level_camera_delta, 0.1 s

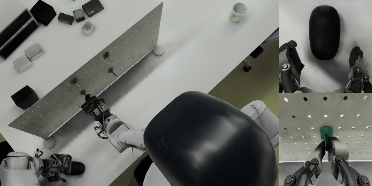R -223 1079 305, -66 18 73, 74 0 67, 3. L -329 1216 16, 53 85 -1, -2 0 -100, 91. Camera 1248, 0 96 29, 100 0 0

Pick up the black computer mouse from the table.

R500503500500500500497 L501505498500500500501
